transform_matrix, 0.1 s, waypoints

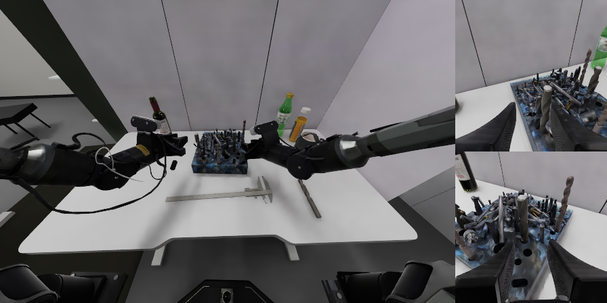R 385 -91 147, 79 46 -41, 50 -87 -1, 36. L 369 155 189, 89 -37 -28, -39 -92 0, 36. Camera 17 -11 456, 73 0 -68, 0 -100 0
right matrix: 0.361 0.498 0.789 0.385 0.197 -0.867 0.458 -0.091 0.912 -0.010 -0.411 0.147; gripper: 0.036
left matrix: 0.256 -0.386 0.886 0.369 -0.108 -0.922 -0.371 0.155 0.961 -0.001 -0.277 0.189; gripper: 0.036

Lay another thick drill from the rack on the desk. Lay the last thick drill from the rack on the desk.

right matrix: 0.289 0.504 0.814 0.408 0.157 -0.864 0.479 -0.069 0.944 -0.011 -0.329 0.148
left matrix: 0.222 -0.417 0.881 0.372 -0.105 -0.909 -0.404 0.137 0.969 -0.003 -0.246 0.172
